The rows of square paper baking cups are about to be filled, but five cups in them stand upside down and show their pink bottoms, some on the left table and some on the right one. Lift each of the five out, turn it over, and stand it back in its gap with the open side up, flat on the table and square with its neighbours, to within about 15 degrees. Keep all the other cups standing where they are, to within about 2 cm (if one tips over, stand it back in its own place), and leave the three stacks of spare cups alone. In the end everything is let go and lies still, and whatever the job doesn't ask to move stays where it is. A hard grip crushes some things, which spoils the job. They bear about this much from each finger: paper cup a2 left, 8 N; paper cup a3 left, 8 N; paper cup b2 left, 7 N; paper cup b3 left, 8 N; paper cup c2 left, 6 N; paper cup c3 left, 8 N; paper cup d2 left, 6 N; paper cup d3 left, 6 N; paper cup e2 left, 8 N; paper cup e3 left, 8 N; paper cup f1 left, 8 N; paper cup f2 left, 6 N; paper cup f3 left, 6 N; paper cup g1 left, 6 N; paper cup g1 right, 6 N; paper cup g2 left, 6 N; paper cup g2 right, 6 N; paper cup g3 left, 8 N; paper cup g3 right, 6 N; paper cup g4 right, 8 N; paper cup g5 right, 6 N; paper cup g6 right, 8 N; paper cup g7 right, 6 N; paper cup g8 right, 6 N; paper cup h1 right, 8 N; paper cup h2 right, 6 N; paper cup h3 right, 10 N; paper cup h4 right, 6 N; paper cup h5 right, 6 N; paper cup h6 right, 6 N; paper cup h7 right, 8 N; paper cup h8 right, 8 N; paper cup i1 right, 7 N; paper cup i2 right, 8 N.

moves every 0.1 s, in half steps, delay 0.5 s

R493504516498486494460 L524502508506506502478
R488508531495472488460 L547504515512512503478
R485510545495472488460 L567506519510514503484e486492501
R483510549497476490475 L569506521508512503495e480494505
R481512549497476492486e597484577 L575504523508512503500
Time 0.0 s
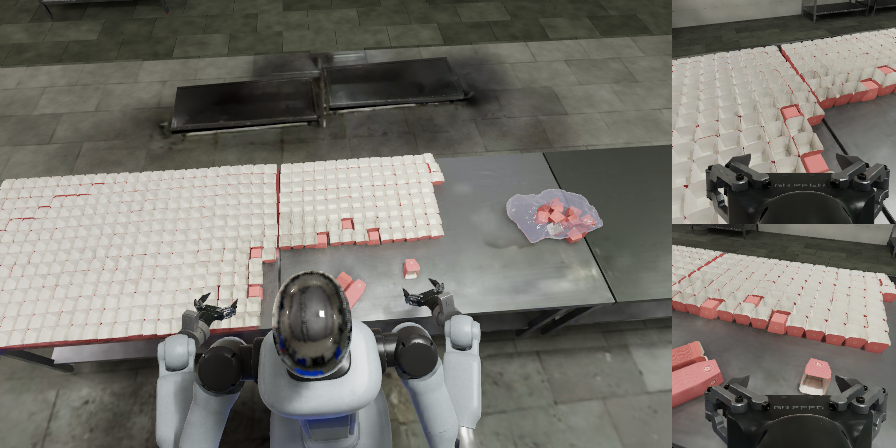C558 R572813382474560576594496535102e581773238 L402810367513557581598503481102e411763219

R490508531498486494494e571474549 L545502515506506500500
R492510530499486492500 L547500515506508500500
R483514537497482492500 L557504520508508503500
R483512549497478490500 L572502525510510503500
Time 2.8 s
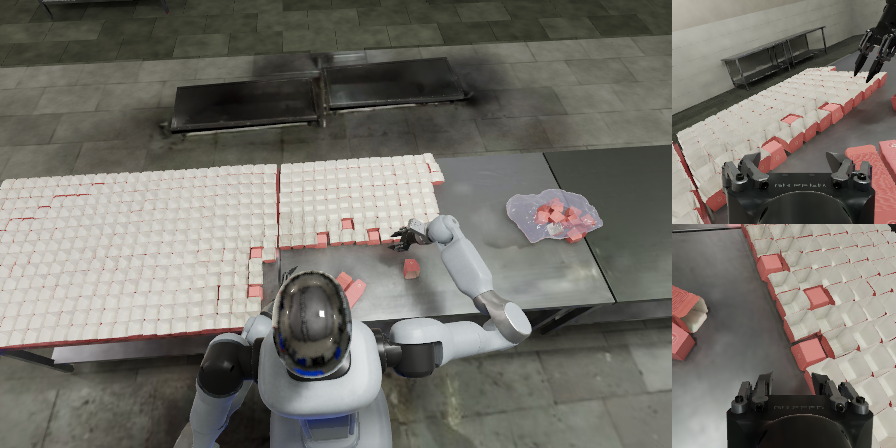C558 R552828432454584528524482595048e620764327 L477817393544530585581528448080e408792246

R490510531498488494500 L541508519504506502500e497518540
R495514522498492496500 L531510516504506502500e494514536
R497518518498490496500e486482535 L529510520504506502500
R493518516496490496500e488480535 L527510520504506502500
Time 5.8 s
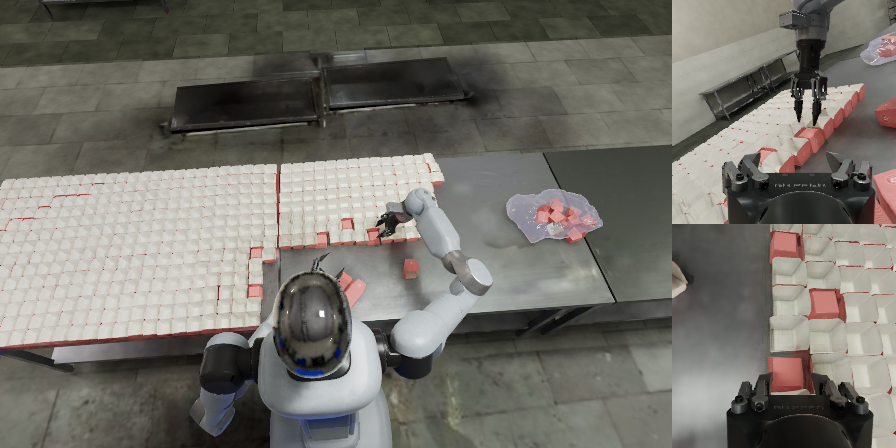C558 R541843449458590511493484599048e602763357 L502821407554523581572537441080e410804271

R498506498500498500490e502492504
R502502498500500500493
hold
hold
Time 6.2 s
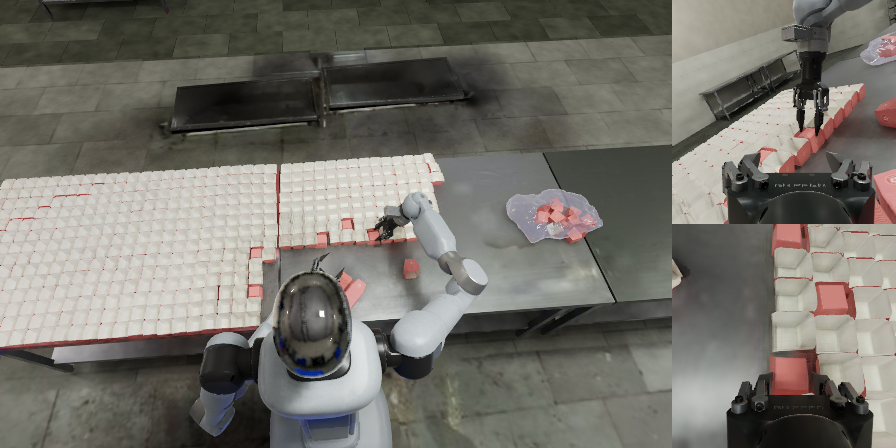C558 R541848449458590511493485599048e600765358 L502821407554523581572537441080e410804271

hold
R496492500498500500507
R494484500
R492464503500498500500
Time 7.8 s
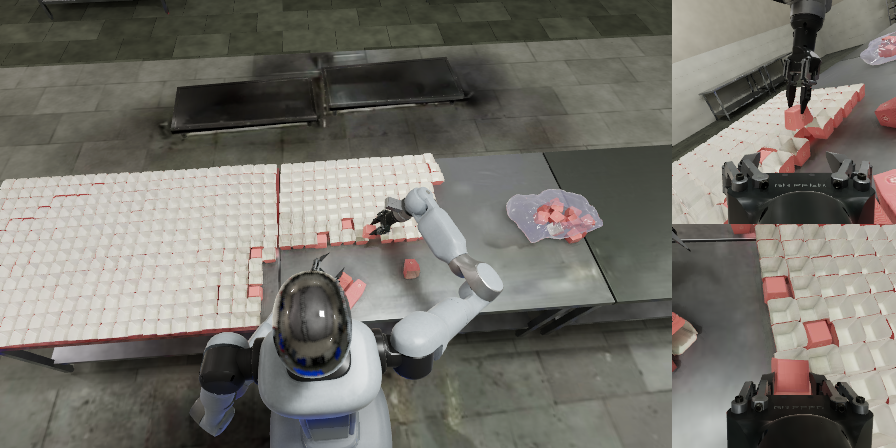C558 R532826442449585516514490598042e609761350 L502821407554523581572537441080e410804271

R457486449495524516500
R463492453495518514500
R461492451497518514500
R461494449495526514500
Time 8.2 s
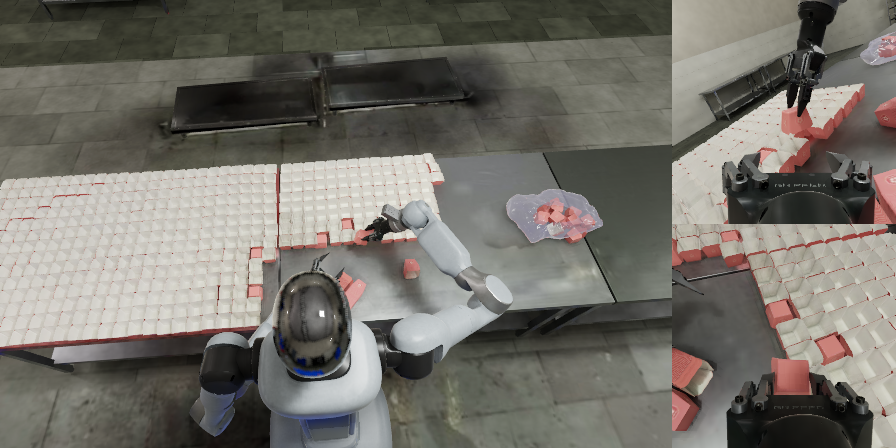C558 R525823434446581522529494595042e614763341 L502821407554523581572537441080e410804271

R469502448495516508500e527464480
R467498452497514510500
R465494458497520512500
R461500449495518512500
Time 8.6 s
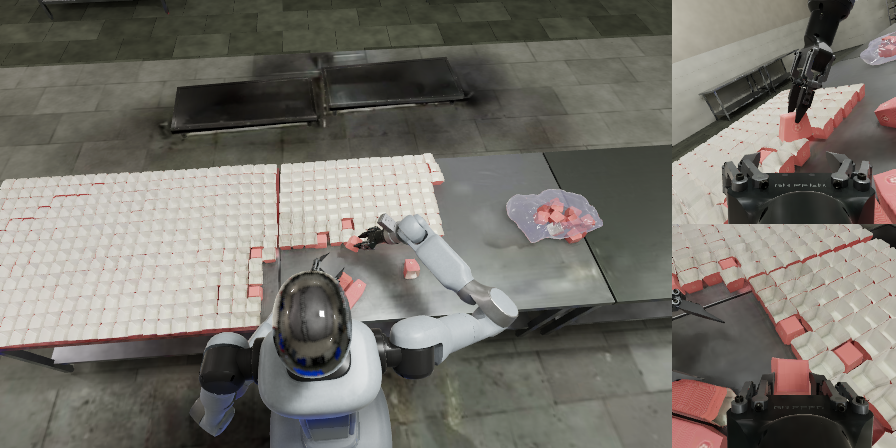C558 R517820427441575530546501589042e618764333 L502821407554523581572537441080e410804271

R476496470497510508500e510484495
R480496477e511472509
R487496481
R482494477
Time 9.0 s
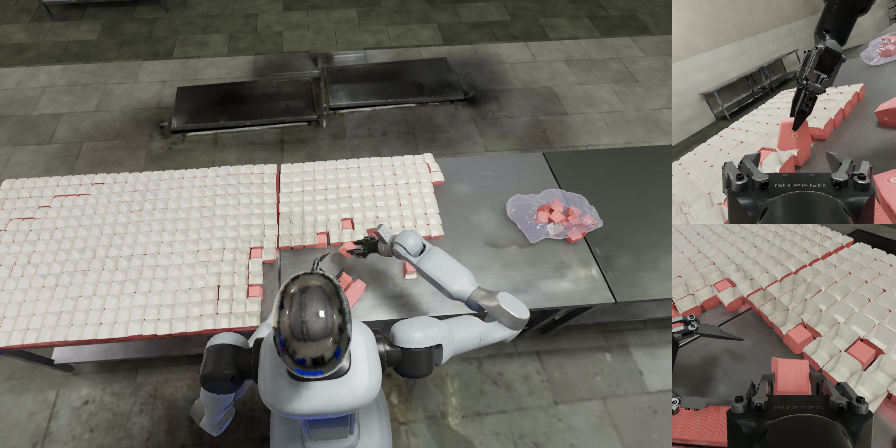C558 R511820417440571537558507581042e622759329 L502821407554523581572537441080e410804271

R485496481
R489500483e505478510
R489500485e507474515
R495498490
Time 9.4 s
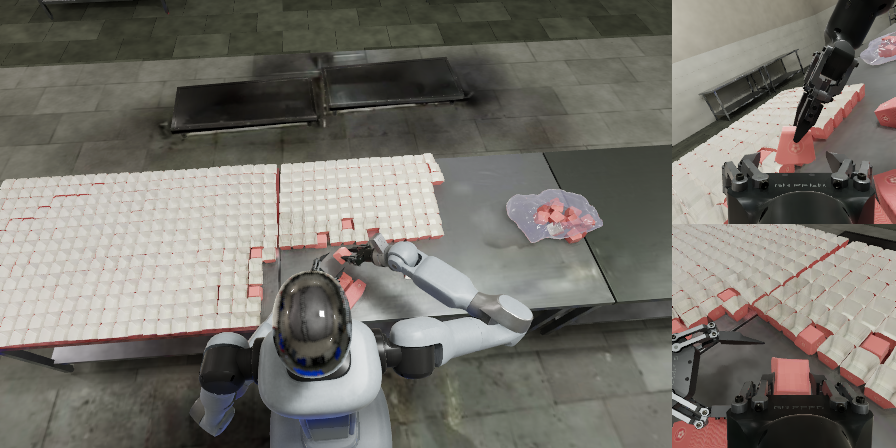C558 R506820412440570539562510578042e623758327 L502821407554523581572537441080e410804271

R493496491
R493496491
R493498491e503482512
R495500492e503482512
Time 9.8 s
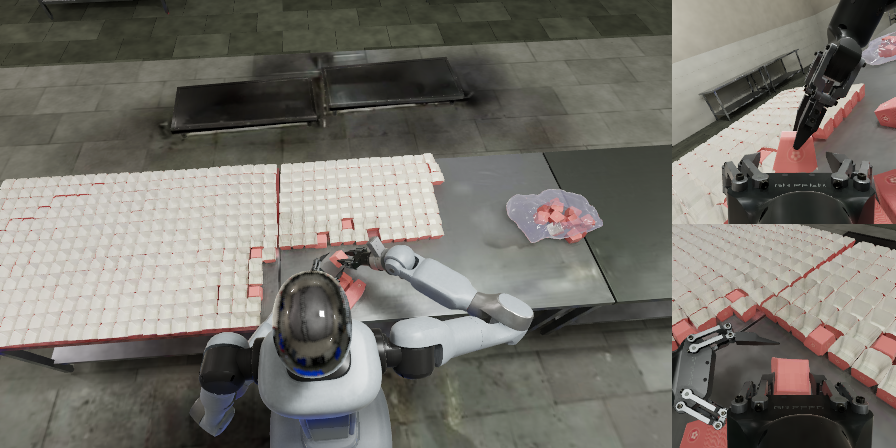C558 R504819409439570538562511578042e624757328 L502821407554523581572537441080e410804271

hold
hold
hold
hold
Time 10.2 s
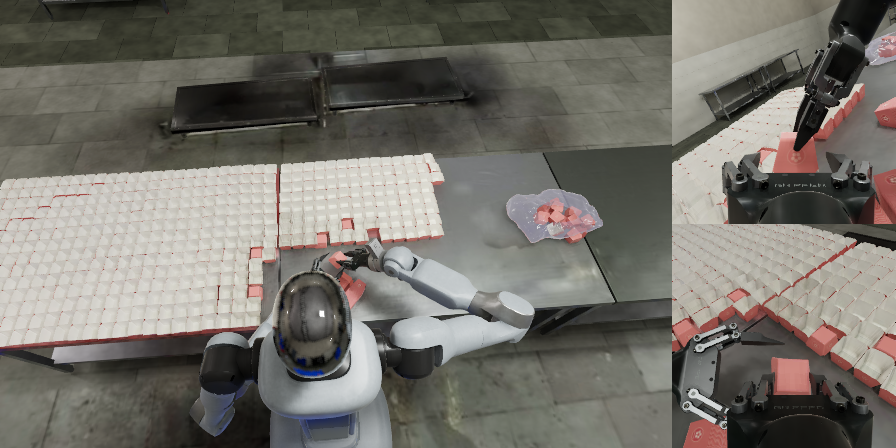C558 R502819407439570538562511578042e624755329 L502821407554523581572537441080e410804271

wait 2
L502500498500502500490
L506502496500502500490
L506502496500500500466
Re501482510 L506502496500500498471
Re501482510 L504500498500500498480
L502500498500500500495
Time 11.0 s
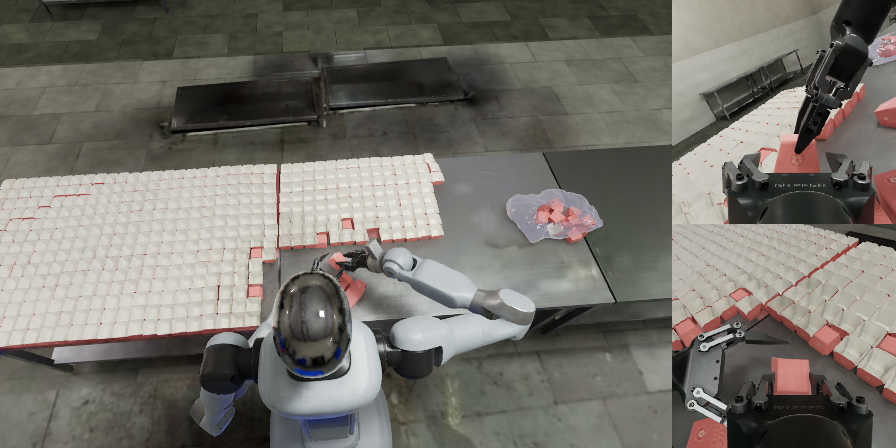C558 R502819407439570538561510578042e625753330 L502821407554523581572537441078e410804271

Le494498504
hold
R500498502500500500514
R500498502500500500507
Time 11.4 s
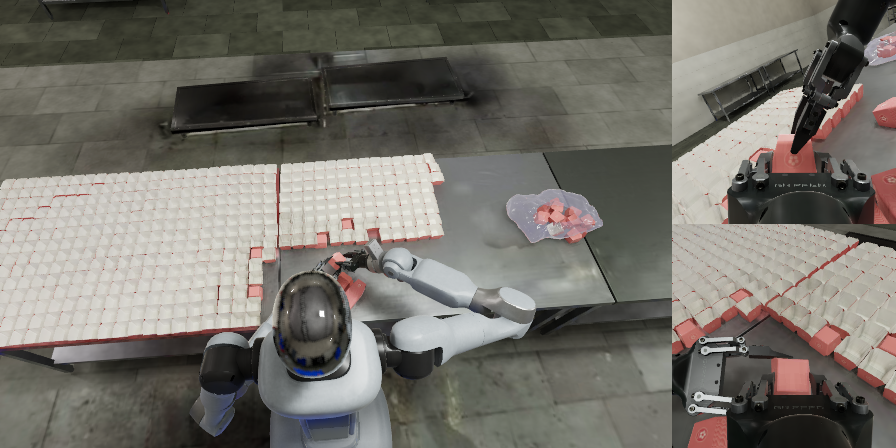C558 R502819407439570538561510578042e625752330 L503821406555523581572537441046e410804271

R508482501
R516468499
R512470499e510466497
R501476490500500500466e508470501
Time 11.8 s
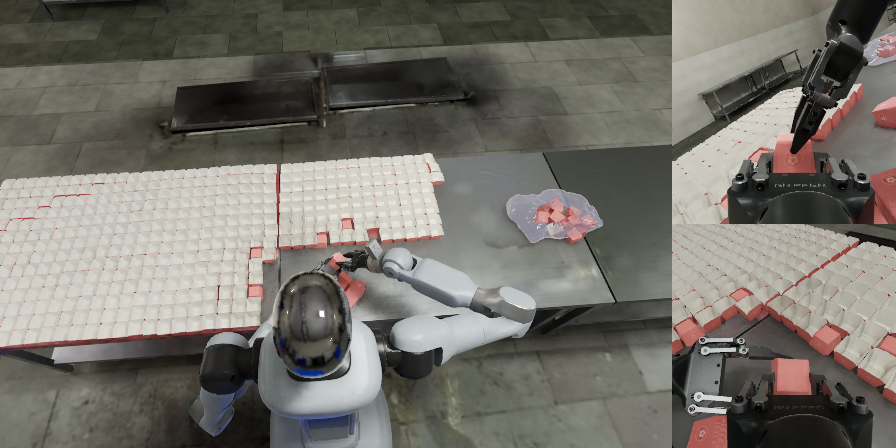C558 R502819407439570538561510578043e625751331 L503821406554523581572537441046e410804271

R497484482500500500466
R493482481500498500476
R495486484500498500493 Le489498507
R497486488 Le487498507
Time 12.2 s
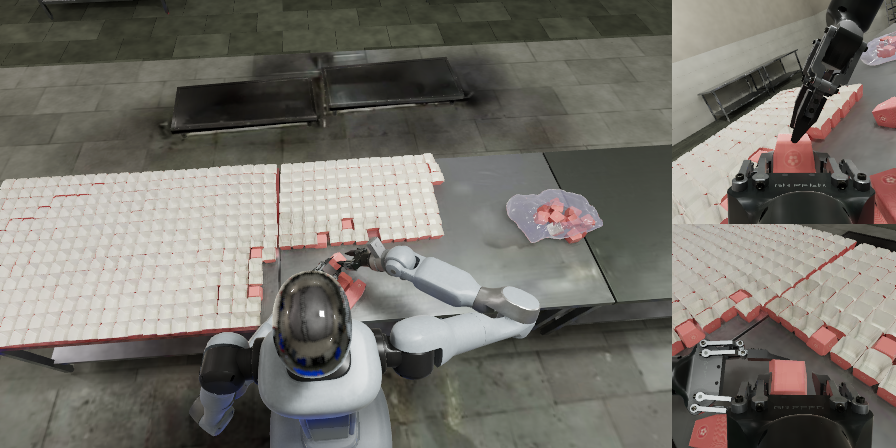C558 R505815407439570539562510578049e626748330 L503821406554523581572537441046e410804271

R499488490
R497490492e504480504
R497490492e504478506
R499490490
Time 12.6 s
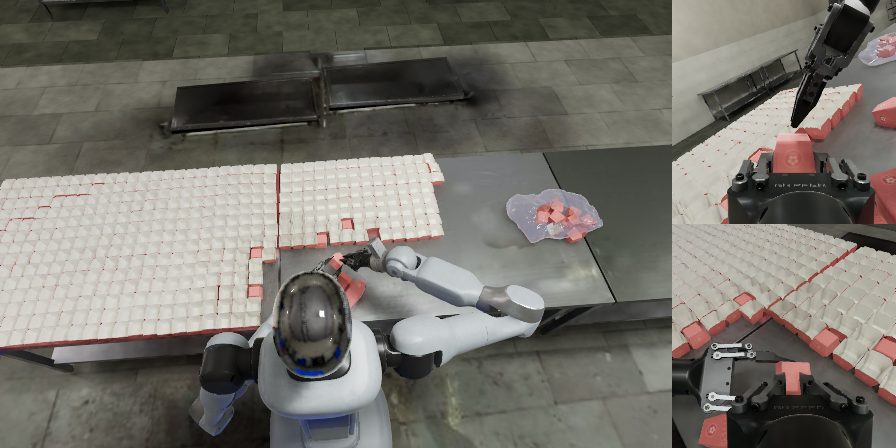C558 R504812404439570538561511578016e627744329 L503821406554523581572537441046e409804271

R499492492
R498496496 L500500500526512536500
L500500500551522572500
L500498500559526582500
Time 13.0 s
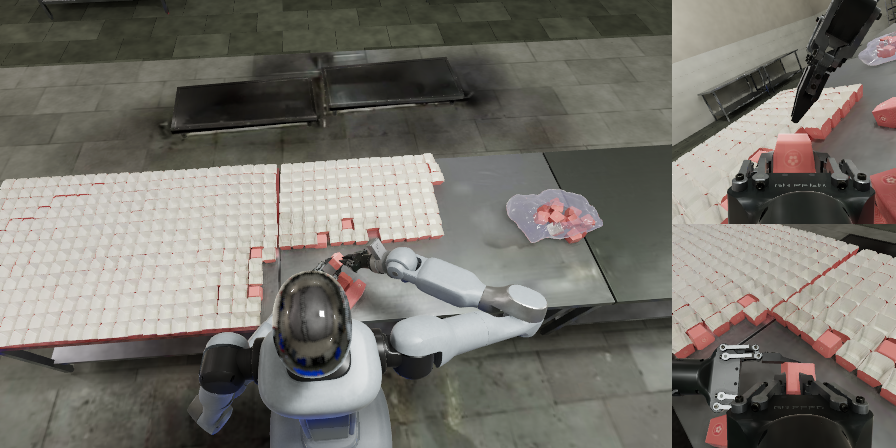C558 R504810402439570538561510578016e628743329 L503821406554523581572537441046e408803272

L504500496557526582500
Re499484508 L504500498558526584500
Re501482508 L506502496558528584500
L502504498557528582500
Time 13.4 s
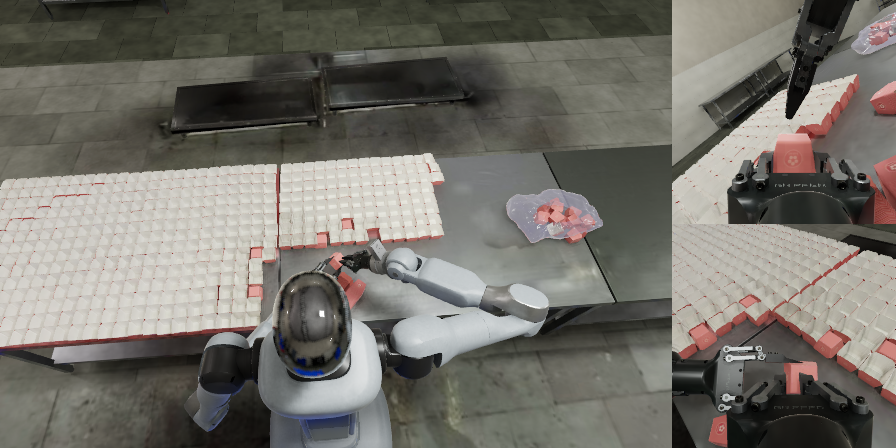C558 R504809401439570538561510578016e628741329 L502821406554522581554564446046e402802277

L500506498556526584500e468474552
L500504498558526584500e475478546
L504504496556526584500
L500506500556524584500
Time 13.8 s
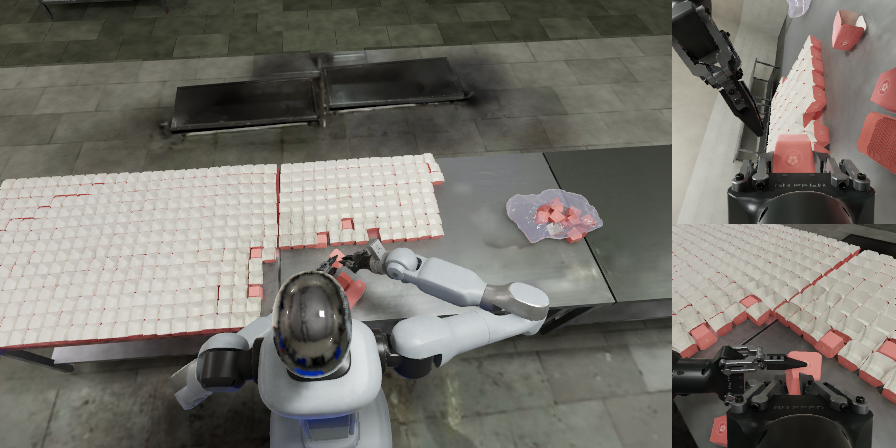C558 R503809401439570538561510579016e628740330 L503821406556521580493597479046e389796291

L502506498557526582500
Re499484508 L498508498556526584500
Re499484508 L496508502558524584500
L498504500558524584500
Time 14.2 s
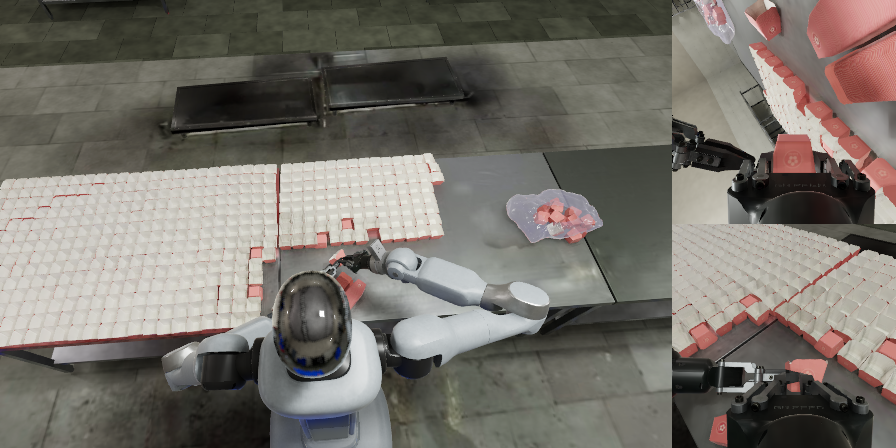C558 R503809401439570538561510579016e628739330 L503821406557522579443580519046e383791301

L498508500556524586500
L498504502533514548500
L498502502509504513500
L496504500
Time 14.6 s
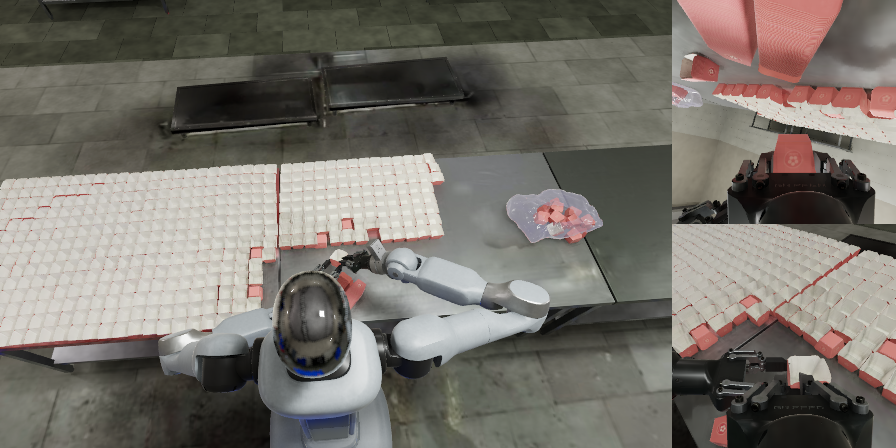C558 R503809401439570538561510578016e628738331 L503822405558524578418517555046e379786311

hold
hold
hold
hold
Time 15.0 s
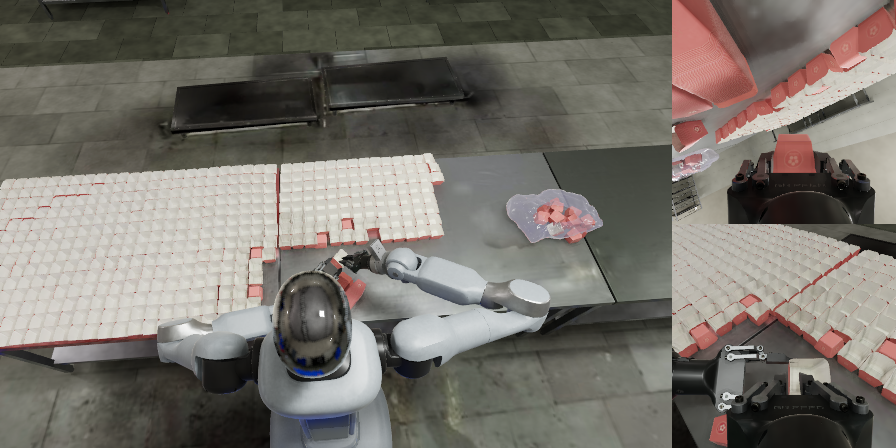C558 R503809401439570538561510579016e628737331 L503822406557525578430465562046e378782317

R492520501
R484538505
R482550503 Le496484524
R486548503 Le496480532
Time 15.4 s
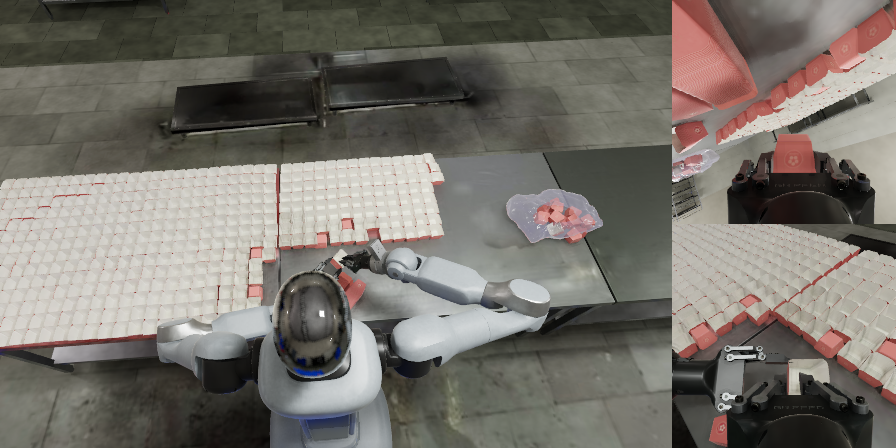C558 R503809401439570538561510578016e628737331 L503822406557525578430464562046e377782318

R492532501498500500489
R496516500498500500489
R500506502500500500493
R502504502 Le499488520
R504504502 L500500500498500500534e498484524
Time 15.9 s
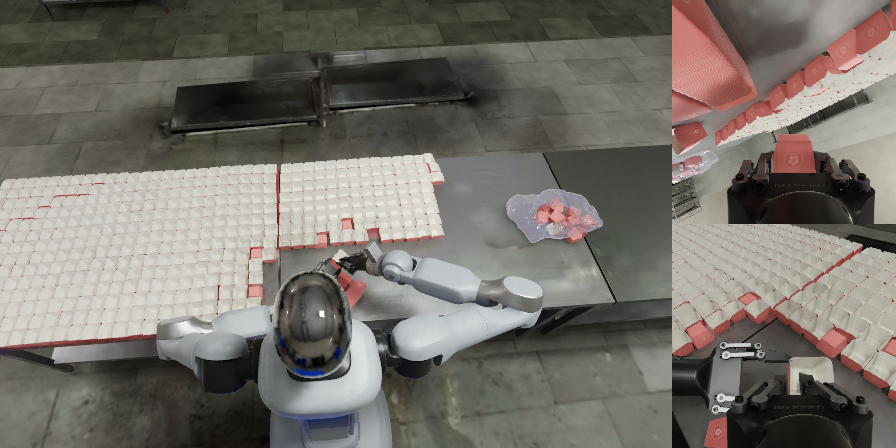C558 R501815402439569539561510579016e626740335 L502822406557525578431464562046e377781319

R504504502 L500498500500500500534
R522502524 L498498500500500500525
R541498545e506478496 L500500498500500500508
R537496545e504478498 Le498482528
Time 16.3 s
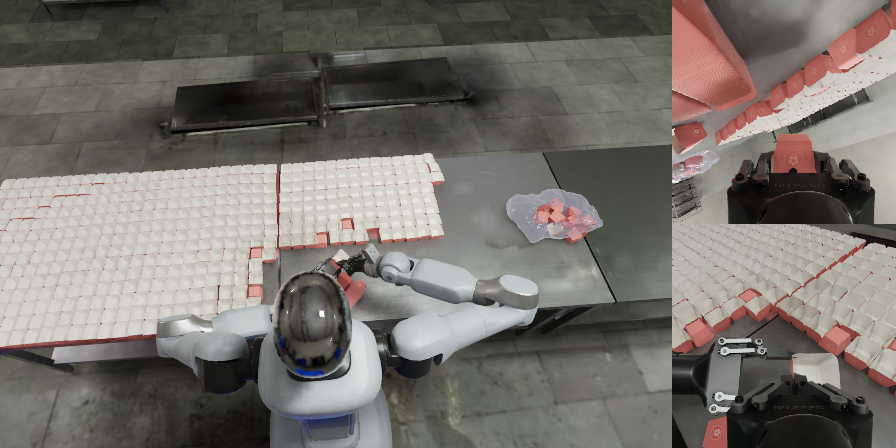C558 R499818402439569538561511579002e625741336 L502823406557525578431464562046e377780321

R537498543505490492500 L500498500478490470500e501494512
R541502543505476486500 L502498500458482441500
R545500551505482486500 L502498500466484448500
R543504551505482486500 L500500500466484448500
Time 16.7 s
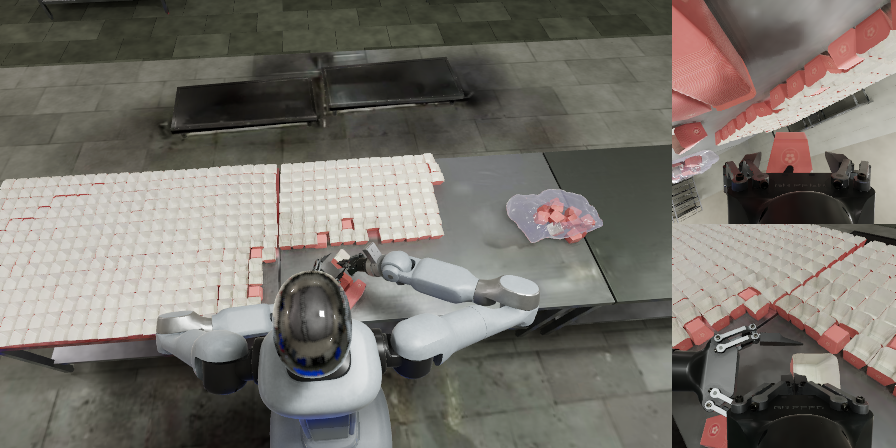C558 R502818404438569537560511579002e626741336 L502823406557526578431464562079e377778323

R545510549505476484500 L500502500454480437500
R541508549503482486500 L498502502463484449500
R541510549503482486500 L500498500464484447500
R545514551505476484500 L500502500454480437500e511526459
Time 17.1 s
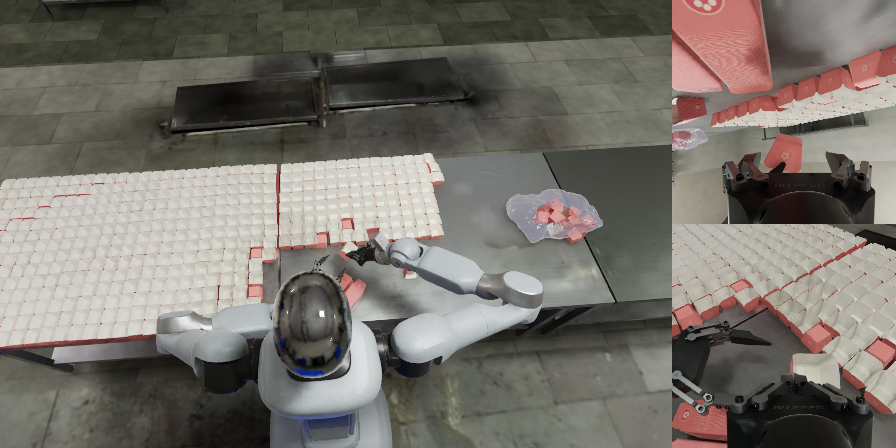C558 R511818414440573533552505585002e626737337 L502822405557525578420499560079e377779322

R541512547505482488500 L500500500463484449500e513526459
R541514547505482488500 L500500500464482447500
R545520547505476484500 L500502500454480437500
R539516547505482486500 L502502498463484449500
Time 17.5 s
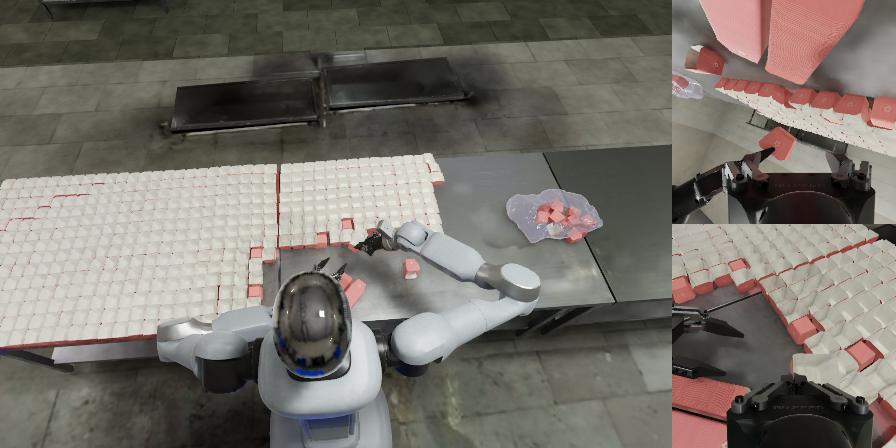C558 R518820421443578525537498593002e624735342 L502822405558524578423548542079e378783316

R539520547505482486500 L500500502463484449500e524530445
R543528547503474484500 L504502498454482437500e535538430
R537522543503480486500 L500504498462484447500
R533532540505482486500 L502502500462484447500
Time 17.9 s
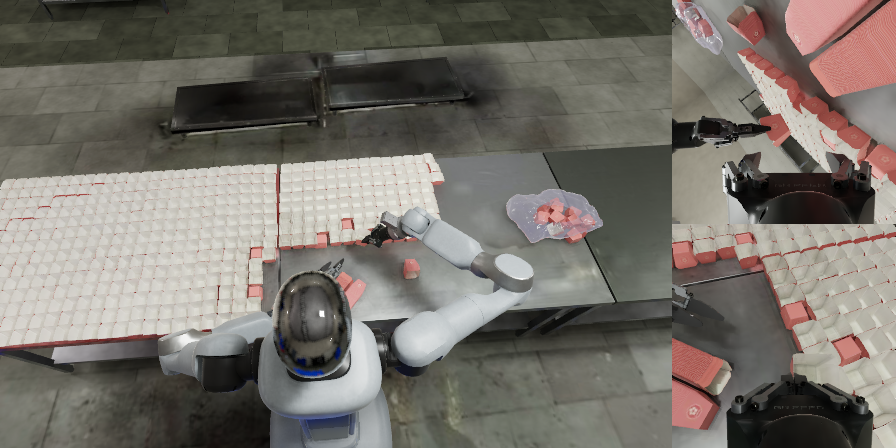C558 R527824430447583518521491597002e620733349 L503822405558523578450586512079e380788307

R534548536505476484500 L506502498452480435500
R526542528503480486500 L506500496463486449500
R515542513500492494500 L506500496469488456500
R506548502 L506502498467488454500e539520457
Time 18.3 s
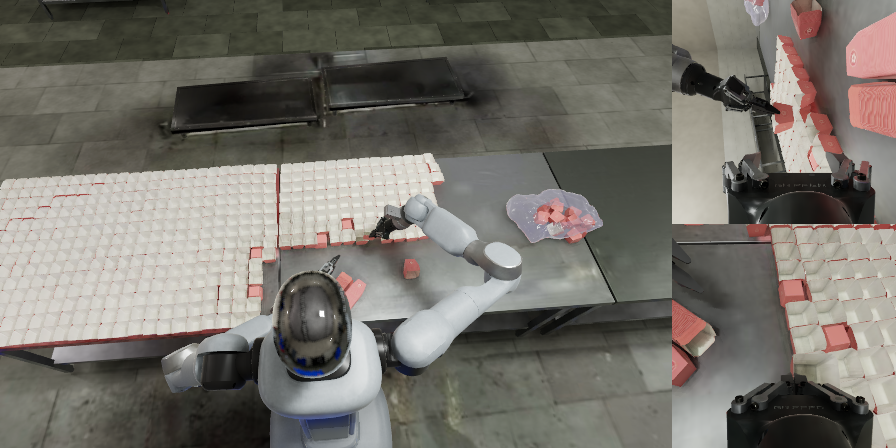C558 R534828437452587514506488599002e615733356 L502822405557522579482597486079e385793297

R502550496 L510502495469490458500e541520459
R500540498 L506504496474492468500
R500524500e496522500 L510502495483496479500
R500522498e496520498 L512498495484496477500
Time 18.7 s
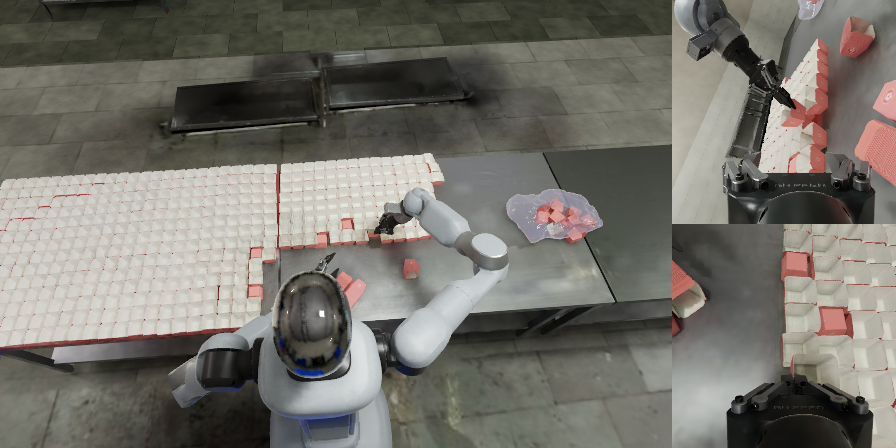C558 R539835444458590511491484598002e609734363 L502821406555521580523589461079e390797288

R496518500 L512500495480494473500
R498518500 L512498497482494473500
R498514500 L512498495486498477500
R500512500 L512500495485498481500
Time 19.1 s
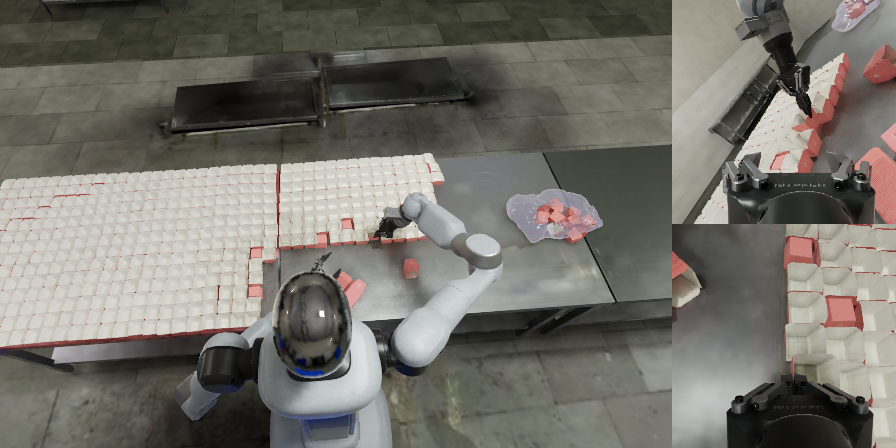C558 R539843444458590510491485598002e607737364 L501821406554522581548571448079e397800280

R500512500 L512502495485498481500
R500514500 L514500495485498481500
R498514498 L512498497487498483500
R498510498 L514498495493500489500
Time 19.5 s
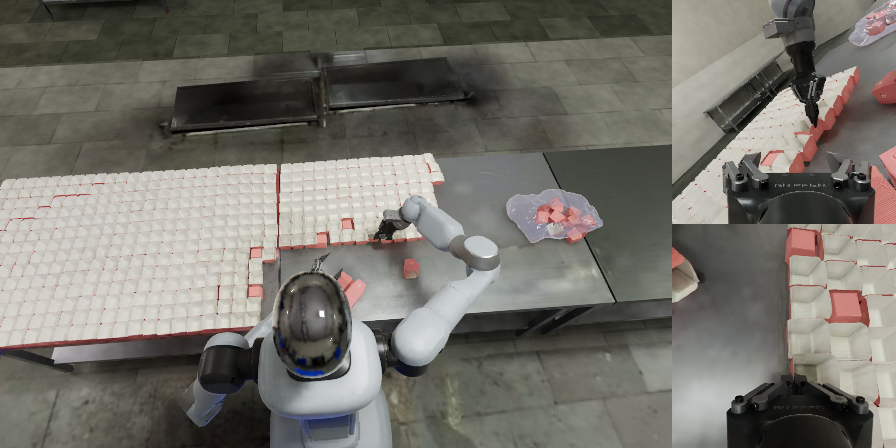C558 R539847444458590510491485598002e606740364 L501821406554522581563554444079e401802276

R500504500 L517498493496502496500
R500502500 L516498495
L514496495
L514498495
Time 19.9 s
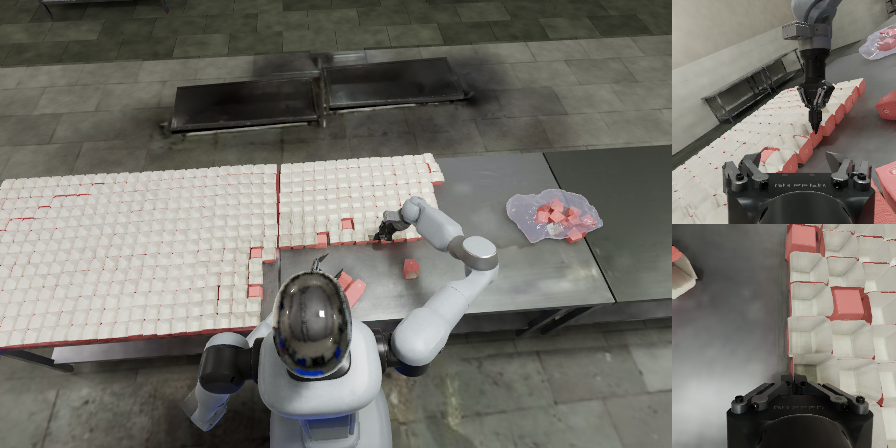C558 R539849444458590510491485598002e605741365 L501821406553523582571541442079e404802274

L514498495
L512498497
L506500498
hold
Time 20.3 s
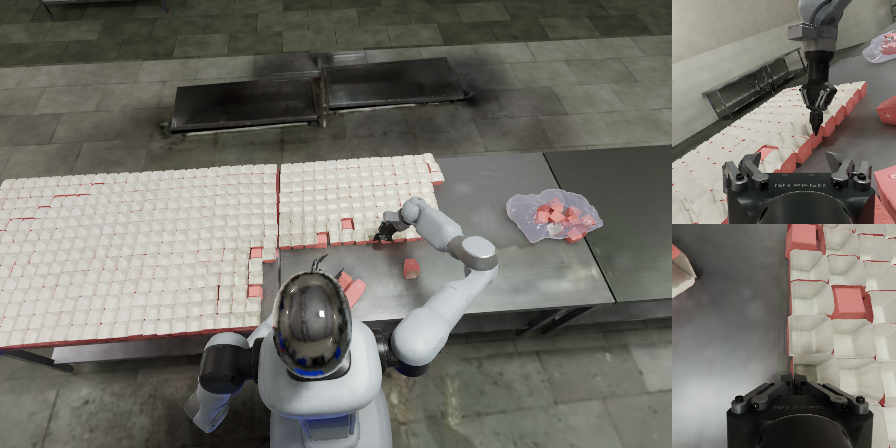C558 R539849444458590510491485598002e605741365 L501821406553523582573538442079e405803273

hold
hold
hold
hold
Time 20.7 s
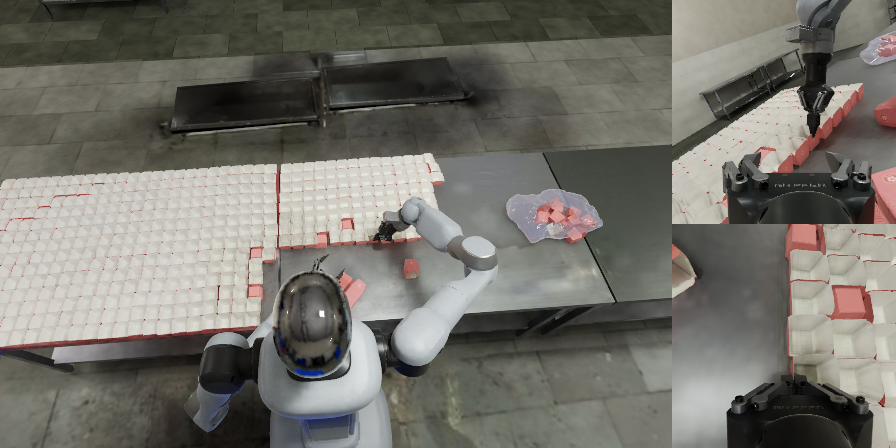C558 R539849444458590510491485598002e605741365 L502821406554523581572537441079e405803274

R500502500500500500508
R500502502500500500508
R500494502500500500506
R502482504
R500456502
R500434502
R474438522502498502539
R453456541502496502539
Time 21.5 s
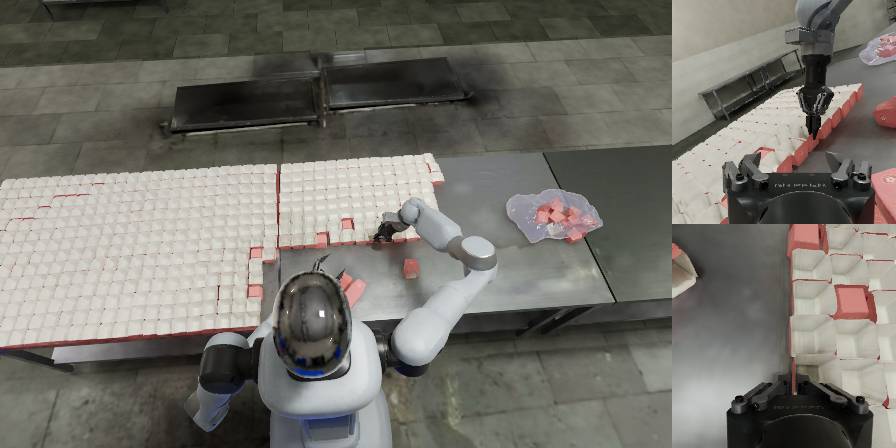C558 R539850443458590510491485598009e605741365 L502821406554523581572537441079e406803274

R441468548500494500529
R444474552502496500510
R444480554502496500500e445516538
R451486549e444518534
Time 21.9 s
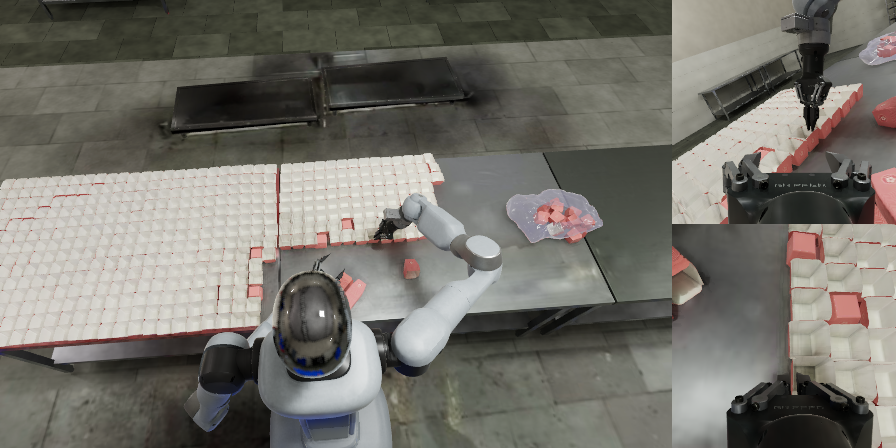C558 R539842444458590509491486598019e605738366 L502821406554523581572537441079e406803274

R461490535502498502500
R474498526
R478504525500498500500
R474504522
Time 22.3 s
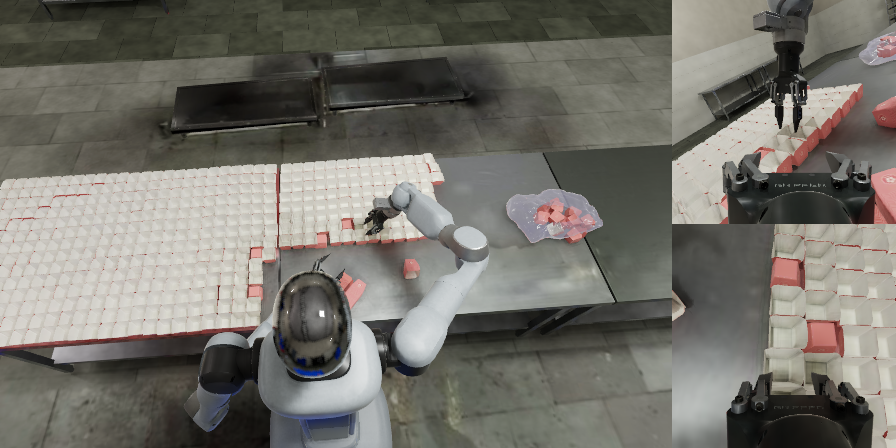C558 R527837453459591508486486598048e597738372 L502821406554523581572537441079e406803274

R479504521
R487502517500500502500
R489500513
R491500511
